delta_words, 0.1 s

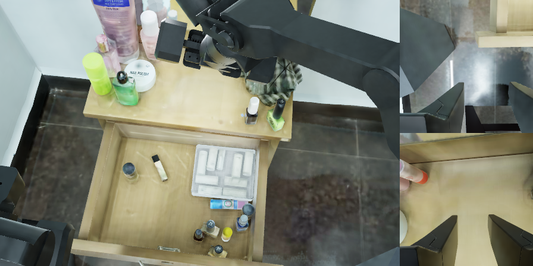R 16 606 429, -15 88 44, 97 22 -12, 22. L -248 584 113, 1 99 14, 99 1 -13, 32. Camera 684, 0 90 43, 100 0 0

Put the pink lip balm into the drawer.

R left 22 down 3 away 20 tipaway 10 ccw 10 tipright 2 open 1 L right 0 tipaway 0 open 1
